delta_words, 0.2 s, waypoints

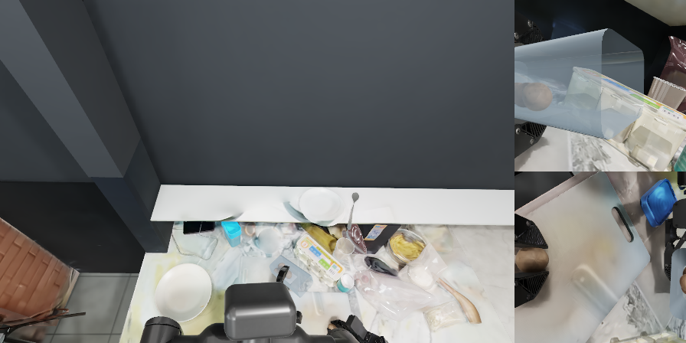R 357 1278 207, -47 79 40, 64 0 77, 27. L 177 1222 426, 44 14 89, 29 91 -29, 66. Camera 1303, 2 76 65, 100 -3 0

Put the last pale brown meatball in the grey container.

R left 1 up 30 away 2 tipaway 1 tipleft 1 close 7 L right 0 tipaway 0 close 41
